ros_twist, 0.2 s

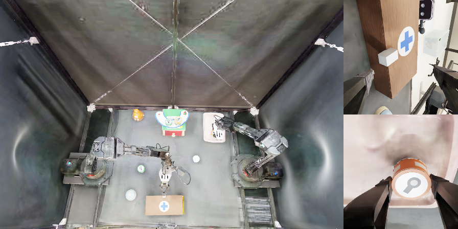R 243 -281 34, 3 1 -100, -100 -1 -3, 43. L -124 45 100, -79 -1 -62, -62 -1 79, 73. Camera -212 17 1258, 43 -1 -90, 1 -100 1

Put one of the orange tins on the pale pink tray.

right_twist: {linear: {x: 0.002, y: 0.000, z: 0.002}, angular: {x: 0.00, y: 0.00, z: 0.00}}
right_gripper: {position: 0.032}
left_twist: {linear: {x: -0.005, y: 0.005, z: 0.009}, angular: {x: -0.01, y: 0.03, z: -0.01}}
left_gripper: {position: 0.073}
